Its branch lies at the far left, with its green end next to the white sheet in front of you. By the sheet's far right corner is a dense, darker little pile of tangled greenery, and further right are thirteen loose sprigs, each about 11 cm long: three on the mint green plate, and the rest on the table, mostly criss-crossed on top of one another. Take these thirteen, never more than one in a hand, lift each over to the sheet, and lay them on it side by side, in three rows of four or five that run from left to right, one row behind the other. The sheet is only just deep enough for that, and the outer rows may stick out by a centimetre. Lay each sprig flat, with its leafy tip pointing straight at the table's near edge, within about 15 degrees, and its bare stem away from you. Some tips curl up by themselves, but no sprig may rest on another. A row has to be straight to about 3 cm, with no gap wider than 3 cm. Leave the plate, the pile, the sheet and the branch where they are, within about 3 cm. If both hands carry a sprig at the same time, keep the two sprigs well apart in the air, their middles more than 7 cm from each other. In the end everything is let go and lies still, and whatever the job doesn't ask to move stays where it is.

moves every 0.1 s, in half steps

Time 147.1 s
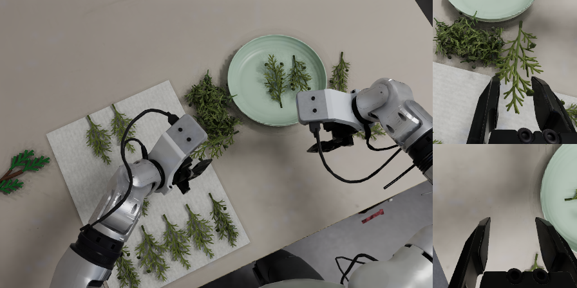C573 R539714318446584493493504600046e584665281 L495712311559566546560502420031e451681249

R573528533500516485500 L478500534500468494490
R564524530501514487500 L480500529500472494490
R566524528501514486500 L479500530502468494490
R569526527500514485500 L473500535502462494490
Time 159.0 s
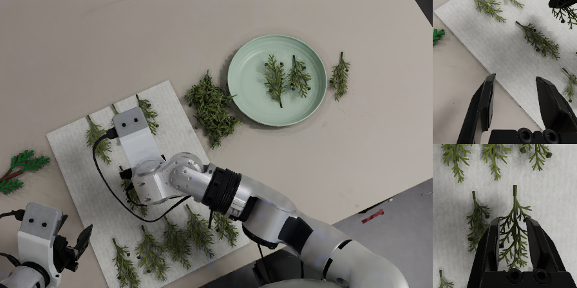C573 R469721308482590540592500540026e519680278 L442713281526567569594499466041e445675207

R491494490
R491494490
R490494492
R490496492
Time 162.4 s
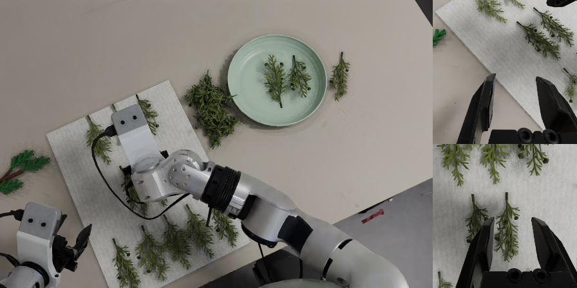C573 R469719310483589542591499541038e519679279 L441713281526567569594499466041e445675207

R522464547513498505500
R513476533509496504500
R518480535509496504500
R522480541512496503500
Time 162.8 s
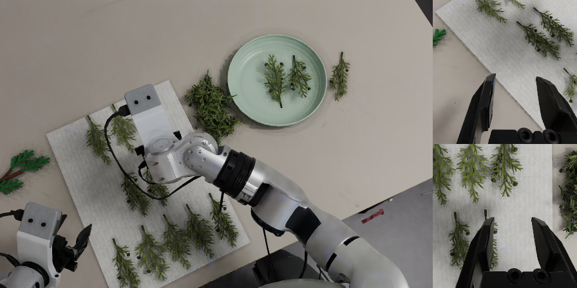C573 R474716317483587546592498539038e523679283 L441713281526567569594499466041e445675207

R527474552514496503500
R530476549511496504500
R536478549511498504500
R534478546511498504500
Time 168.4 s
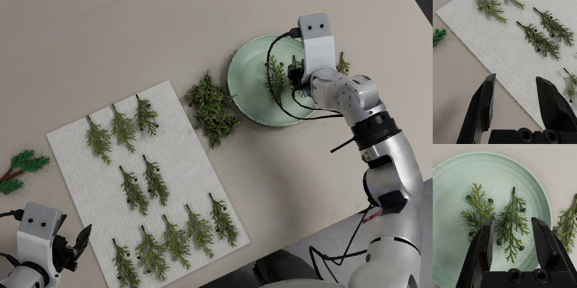C573 R539719355489578561598500517038e565680291 L441713281526567569594499466041e445675207

R503532503500504500500
R506538502
R504540501
R506540500
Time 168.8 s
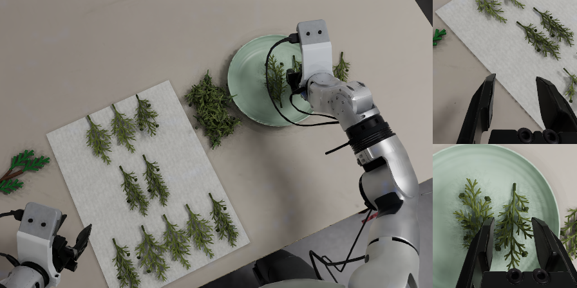C573 R539725356490578561599501516038e564682290 L441713281526567569594499466041e445675207

R504536501
R504534500
R504526500
R503520499
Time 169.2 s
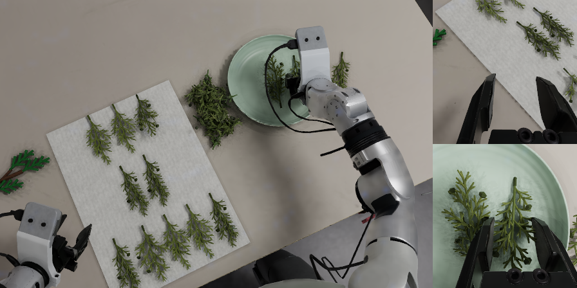C573 R540729356490578562599501516038e563683290 L441713281526567569594499466041e445675207

R503512499498500499462
R504508500498500499462
R503506499498500499472
R503506497499500497472
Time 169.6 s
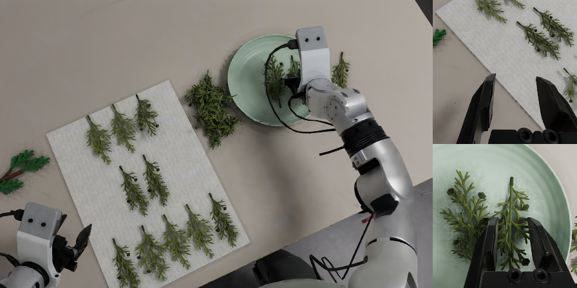C573 R540730356489578562599502515029e563683290 L441713281526567569594499466041e445675207

R503504497499500497472
R503494497
R501484496
R503470499
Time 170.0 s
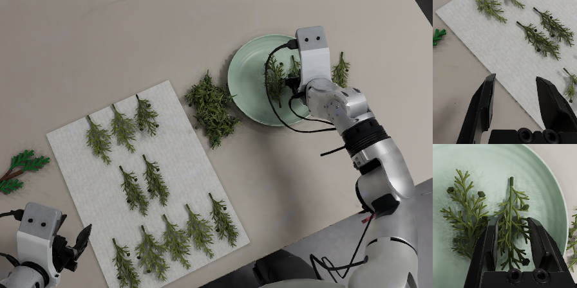C573 R540729356490578561599500516029e563683290 L441713281526567569594499466041e445675207

R500460500
R499452502
R497450501
R490454498502498501490
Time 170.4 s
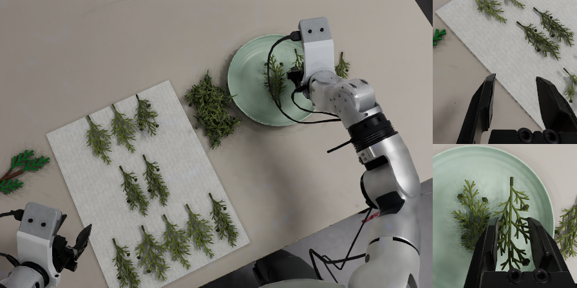C573 R540721356491578561599500516029e564681290 L441713281526567569594499466041e445675207

R482454497504496501490
R459460488508492501490
R443464482511488500490
R428476471511486500490
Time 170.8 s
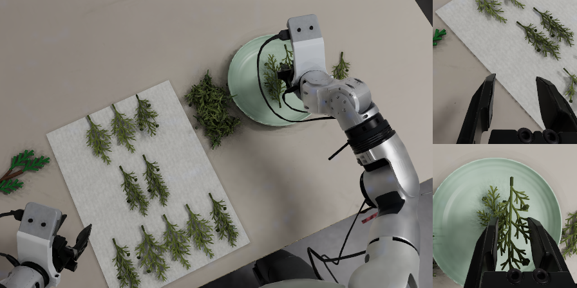C573 R533715354488575565598498520029e564681290 L441713281526567569594499466041e445675207

R425490462507486499490
R430494459507488499490
R434488461507488499490
R435482459506488500490
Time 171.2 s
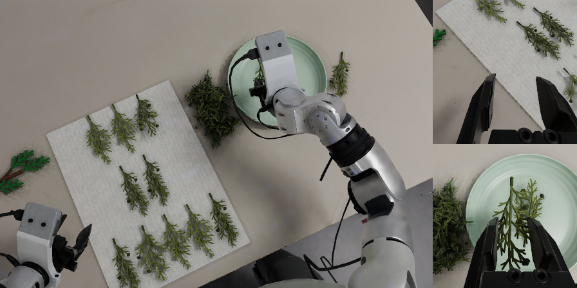C573 R521714346484573566596496528029e560685289 L441713281526567569594499466041e445675207

R431480457506486502490
R433480456504486501490
R432482454503486503490
R433482456503488503490
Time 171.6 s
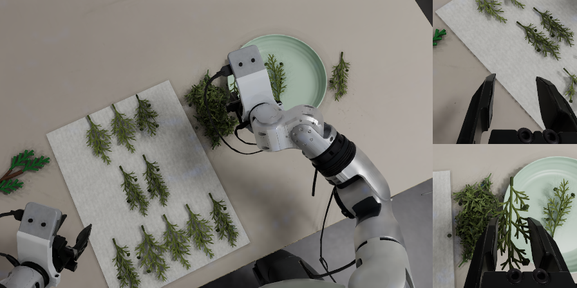C573 R509711339477571567593497535029e555688289 L441713281526567569594499466041e445675207

R430486453503488503490
R433494452503492503490
R434500450501492503490e453522483
R435506448499492504490
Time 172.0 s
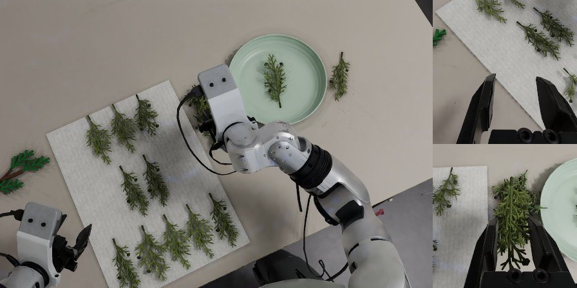C573 R496709330471570565591500541029e548691287 L441713281526567569594499466041e445675207

R443512449
R452514453499498502490
R449522445498496499490
R454524447496498499490
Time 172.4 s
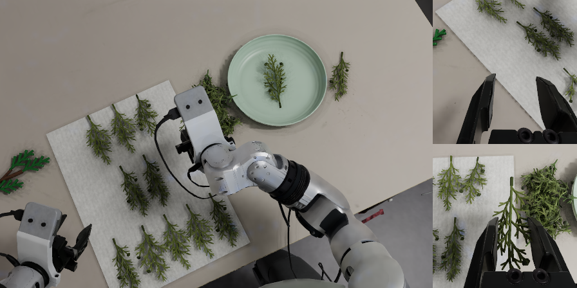C573 R488711322469570564591501543029e541694284 L441713281526567569594499466041e445675207

R464524455
R474526462497500497490
R479526466496500494490
R481522467495500496490
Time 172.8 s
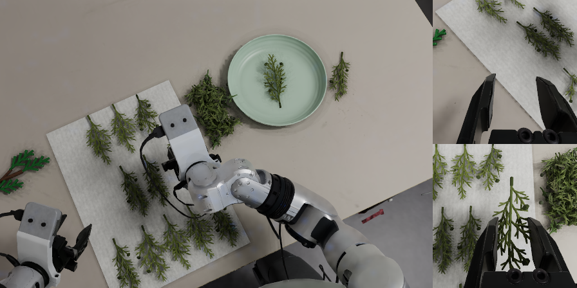C573 R482715315470572562591502542029e537696280 L441713281526567569594499466041e445675207

R486518475
R489516478
R490514481500500496490
R491514479
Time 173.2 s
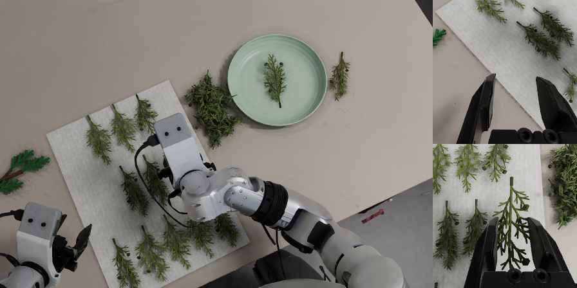C573 R481717312471573561591501542029e535697278 L441713281526567569594499466041e445675207

R490514481
R490512483
R491510484499498497490
R492510482
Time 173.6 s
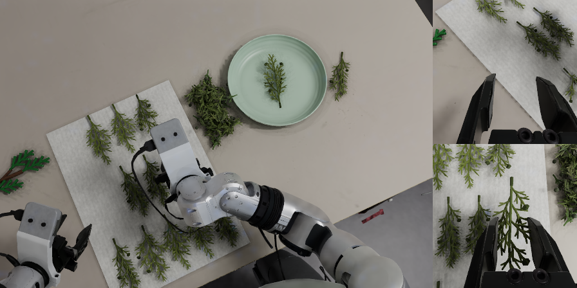C573 R480718310472574561591500541029e534697277 L441713281526567569594499466041e445675207

R493510484
R496508490e491506486
R495504491e492504488
R495502491
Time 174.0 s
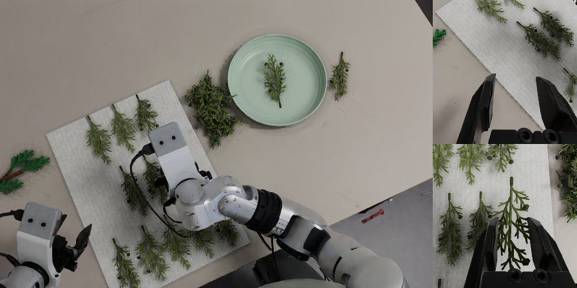C573 R480719309472574561591500541029e533698275 L441713281526567569594499466041e445675207

R498502495
R498502495
R496502494
R496502494
R496502494
R496502494
R496502494
R498502495
R498502495
R500502496
R499502497
R497502497
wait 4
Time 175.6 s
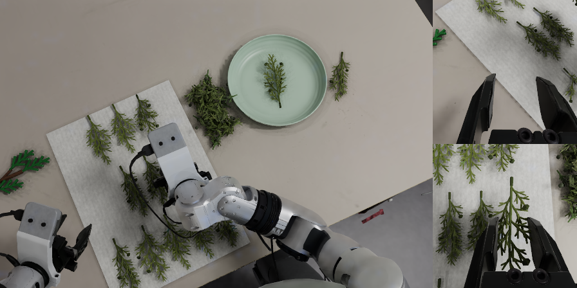C573 R479719309472574561591500542029e533698275 L441713281526567569594499466041e445675207

hold
hold
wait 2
R502508501498502499490
R504516501
